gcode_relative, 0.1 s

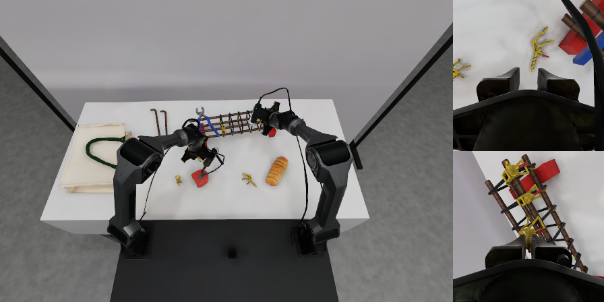R 490 -182 182, 64 12 -76, -74 37 -56, 6. L 361 125 95, 24 10 -97, 73 -67 12, 24. Camera -161 3 1003, 51 -1 -86, -1 -100 1

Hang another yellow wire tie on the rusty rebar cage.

T1 G91 G1 X0.4 Y0.1 Z0.1 A0.0 B0.0 C0.0 S0.2
T2 G91 G1 X1.7 Y-1.8 Z-4.0 A0.4 B0.2 C-1.4 S25.5
